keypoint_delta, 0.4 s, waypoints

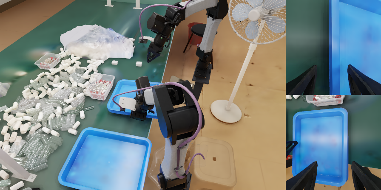R 36 541 803, -46 88 -16, 16 26 95, 54. L -39 689 558, -35 87 36, 16 -32 93, 48. Camera 750, 0 71 70, 100 0 0

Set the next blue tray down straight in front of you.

R500500500501499503499498495 L500496504493510467504487534
